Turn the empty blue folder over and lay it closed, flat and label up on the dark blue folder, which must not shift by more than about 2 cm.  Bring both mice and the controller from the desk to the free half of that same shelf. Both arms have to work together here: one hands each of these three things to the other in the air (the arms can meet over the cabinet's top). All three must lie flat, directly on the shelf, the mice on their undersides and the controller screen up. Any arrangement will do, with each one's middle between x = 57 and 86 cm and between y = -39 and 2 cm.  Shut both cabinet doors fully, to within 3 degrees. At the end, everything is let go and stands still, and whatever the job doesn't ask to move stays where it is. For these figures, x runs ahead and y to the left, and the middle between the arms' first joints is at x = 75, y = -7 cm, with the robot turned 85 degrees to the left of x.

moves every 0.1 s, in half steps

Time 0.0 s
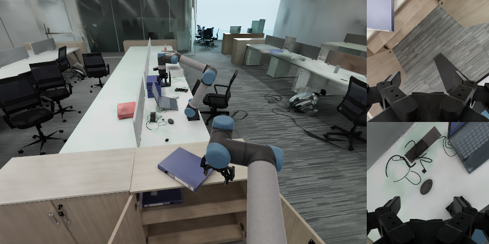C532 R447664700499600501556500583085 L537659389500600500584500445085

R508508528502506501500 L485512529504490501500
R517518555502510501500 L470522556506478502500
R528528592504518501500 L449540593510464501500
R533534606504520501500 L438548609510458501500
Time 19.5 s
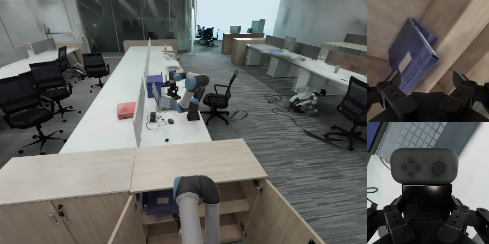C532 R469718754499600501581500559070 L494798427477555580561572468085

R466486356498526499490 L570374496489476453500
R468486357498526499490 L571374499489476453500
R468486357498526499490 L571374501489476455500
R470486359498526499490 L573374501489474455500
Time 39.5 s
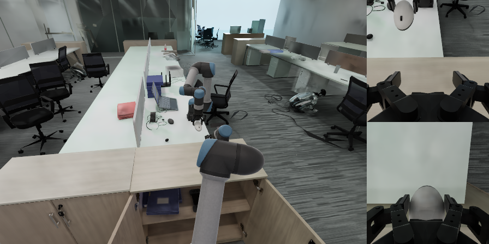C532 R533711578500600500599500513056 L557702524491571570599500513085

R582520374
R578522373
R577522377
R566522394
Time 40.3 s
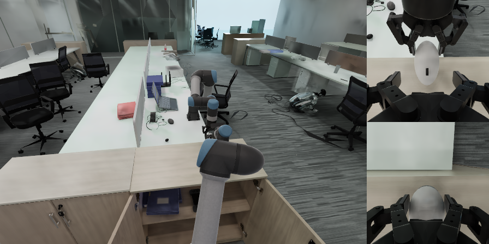C532 R553716544500600500599500513056 L557702524491571570599500513085

R505508491
R502506501
R502506501
R502504501
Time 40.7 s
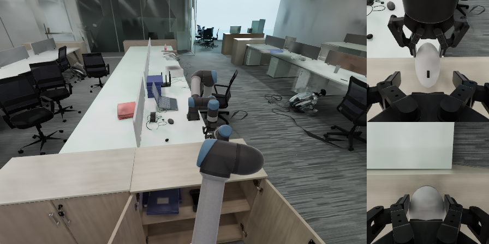C532 R554716543500600500599500513056 L557702524491571570599500513085

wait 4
L499512518
L500524535
L499542552500500500493
L498548554498500499493
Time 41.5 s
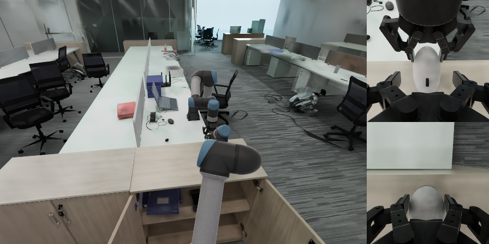C532 R554716543500600500599500513056 L557707531491570570599500513081

L496548549498500501493
L495540538
L497530524
L497520516
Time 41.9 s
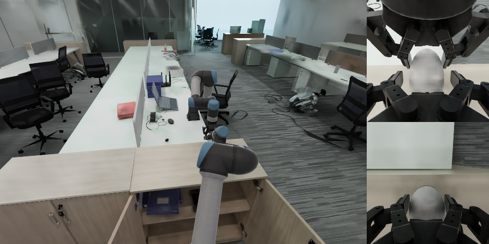C532 R554716543500600500599500513056 L556714538491571570599500513078

L498510506
L498504501
L499500498500500500460
L501498496500500500460
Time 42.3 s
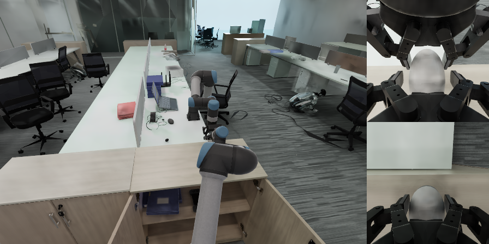C532 R554717543500600500599500513056 L556714538491571570599500513069

L501498496500500500460
L501496496500500500460
L501496498500500500460
L501496498500500500460
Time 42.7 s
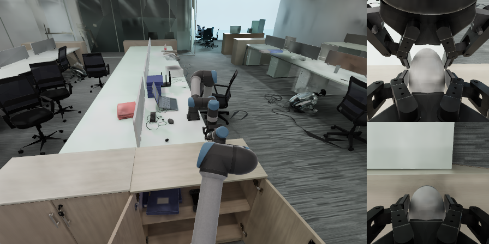C532 R554717543500600500599500513056 L556715538491571570599500513058

R500496500501498498530 L501496498500500500460
R500494500501498498530
R498474508500498500530
R494454513500500500522
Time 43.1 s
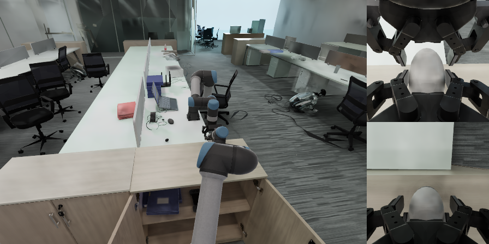C532 R554715544500600501599500514080 L556714538491571570599500513058

R482442532500498500505 L505498470
R471444548498498499495 L508500440
R451458577498496501500 L513498402
R440470595498494501500 L516498386
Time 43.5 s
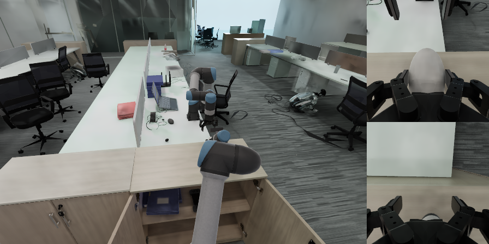C532 R548707555500600501599500515080 L557715525490571570599500513058

R426488613500492500500 L520498366498500499490
R419496622498492499500 L522498358
R415504629498492499500 L524496353
R417504627498492501500 L523496354
